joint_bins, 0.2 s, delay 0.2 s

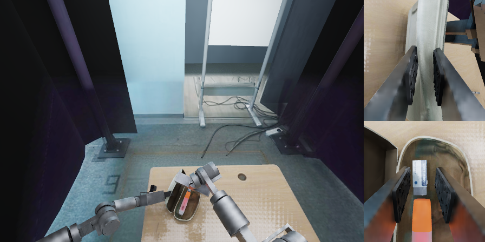R joints 130 -108 -110 -48 -13 68 54, 554 -56 43, 44 -1 -90, -38 -91 -17, 26. L joints -93 -78 144 -88 -24 21 -40, 493 56 83, 46 -75 -49, -26 -63 73, 13. Torso joints 215. Base. Camera 58 1 906, 77 -1 -63, -1 -100 0

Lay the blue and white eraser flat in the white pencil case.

131 131 123 106 135 150 126 135 128 128 128 128 128 128 128 23 128 128 128 128
